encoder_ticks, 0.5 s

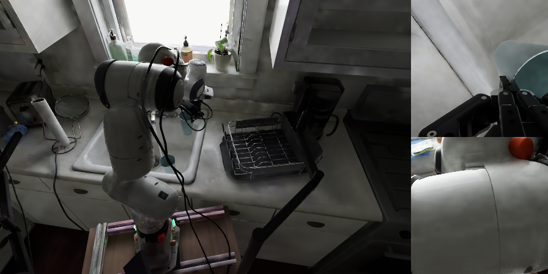R joints -36 7 10 -128 9 137 18, 500 -222 311, 8 9 -99, 76 64 12, 3. Camera -383 -137 1094, 69 -12 -72, -17 -98 0
1635,2131,2164,594,2147,3606,2257,3

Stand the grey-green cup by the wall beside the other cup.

1673,2086,2192,459,2153,3723,2368,0
